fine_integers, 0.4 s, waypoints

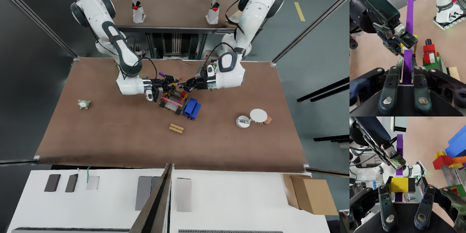R 438 23 416, -33 87 -37, 20 -31 -93, 55. L 455 62 426, -17 -87 -47, -89 34 -31, 14. Camera 877 25 1053, -31 0 -95, -2 100 0
43753,2333,41598,-19020,-4257,1846,5539,45542,6188,42586,10904,-19589,10254,1402

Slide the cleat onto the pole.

44078,1941,42061,-19022,-4220,1754,5500,45546,6778,42084,10912,-19671,10166,0
